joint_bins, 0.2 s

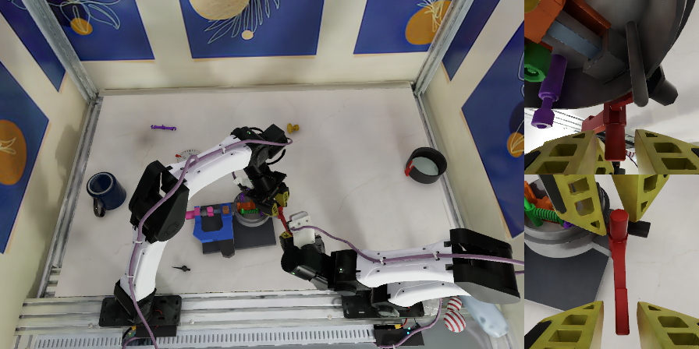R joints 78 65 20 -3 44 40, 169 -81 87, 77 32 -55, 36 -93 -2, 20. L joints -45 122 101 -66 31 -96, 236 -53 100, -33 -38 -86, 77 -64 -1, 24. Camera -175 -7 977, 51 0 -86, -3 -100 -1

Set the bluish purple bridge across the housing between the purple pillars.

128 128 128 128 128 128 59 129 127 140 113 127 130 69
